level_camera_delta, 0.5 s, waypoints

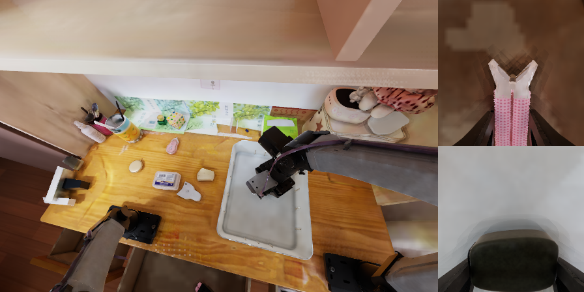R 121 536 130, -22 97 -12, -51 -1 86, 58. L -100 691 -227, 12 99 -9, -55 0 -84, 27. Camera 744, -8 87 48, 100 9 0

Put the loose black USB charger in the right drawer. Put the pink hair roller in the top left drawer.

R500503494499501498459 L493514509503499503473
